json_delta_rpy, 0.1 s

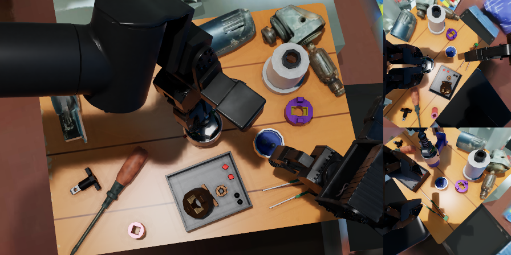R 305 -132 115, 15 22 -97, -49 -83 -26, 43. L 388 23 151, -14 -18 -97, -81 59 0, 7. Camera 192 28 1016, 19 1 -98, 7 -100 0

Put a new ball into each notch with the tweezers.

{"right": {"position": {"x": -1.0, "y": -5.3, "z": -4.1}, "rotation": {"roll": 1.3, "pitch": 3.0, "yaw": -2.4}, "grip": 0.54}, "left": {"grip": 0.00}}
